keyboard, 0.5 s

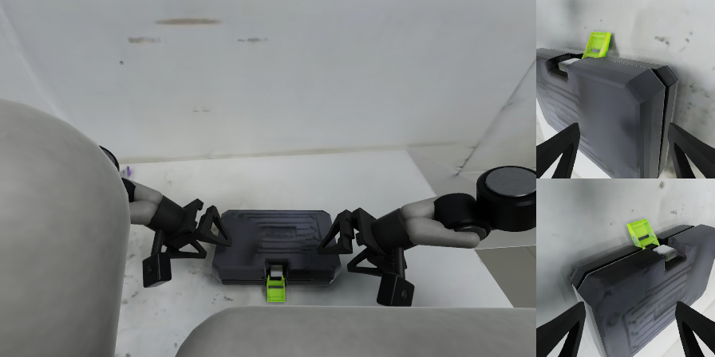R 120 427 227, -61 79 5, -78 -61 11, 73. L -106 448 261, 64 77 -7, -77 64 1, 70. Base. Camera 543, 0 71 70, 100 1 0

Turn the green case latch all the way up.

R> a96 r12 s38 i8 e2 l32 x17 L> d14 r17 w28 i3 e1 j6 x52
